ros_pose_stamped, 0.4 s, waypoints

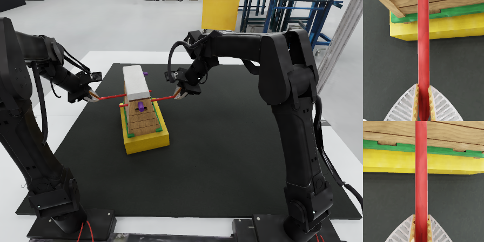R 408 34 161, 14 53 -84, 89 30 33, 7. L 378 331 163, 43 -34 -83, -89 -30 -34, 7. Camera -208 -4 563, 76 3 -65, 4 -100 0
right_pose: {position: {x: 0.4081, y: 0.0341, z: 0.1611}, orientation: {x: -0.526, y: -0.801, z: -0.270, w: 0.092}}
right_gripper: {position: 0.0074}
left_pose: {position: {x: 0.3782, y: 0.3311, z: 0.1630}, orientation: {x: 0.753, y: -0.592, z: 0.288, w: 0.000}}
left_gripper: {position: 0.0074}

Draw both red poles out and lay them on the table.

right_pose: {position: {x: 0.4126, y: 0.0183, z: 0.1591}, orientation: {x: -0.529, y: -0.803, z: -0.261, w: 0.092}}
right_gripper: {position: 0.0054}
left_pose: {position: {x: 0.3759, y: 0.3390, z: 0.1610}, orientation: {x: 0.750, y: -0.594, z: 0.290, w: 0.004}}
left_gripper: {position: 0.0052}
